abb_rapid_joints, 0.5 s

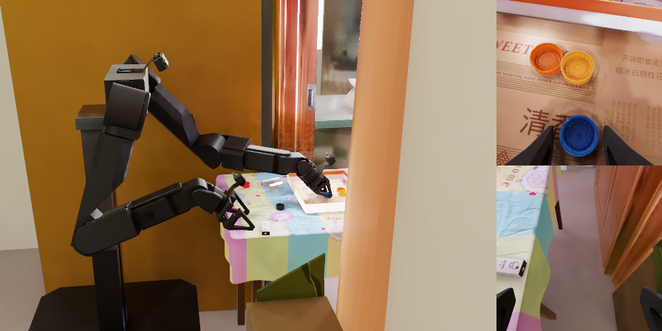R joints 18 11 -8 -128 -14 0 55, 332 -265 102, 83 1 -56, 1 -100 0, 99. L joints 45 8 -26 41 16 34 -43, 661 82 22, 66 13 -74, 19 -98 0, 40. Camera 150 -1693 791, 12 93 -34, 99 -13 0
T_ROB_R: MoveAbsJ [17.6,11.2,-8.3,-127.7,-13.7,-0.3,55.1], vmax, fine, tool0;
T_ROB_R: g_MoveTo 99.4;
T_ROB_L: MoveAbsJ [45.4,8.4,-26.2,41.1,15.6,33.5,-42.9], vmax, fine, tool0;
T_ROB_L: g_MoveTo 40.0;

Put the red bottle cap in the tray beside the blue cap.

T_ROB_L: MoveAbsJ [40.0,5.7,-28.2,55.5,11.1,39.2,-45.0], vmax, fine, tool0;
T_ROB_L: g_MoveTo 40.7;
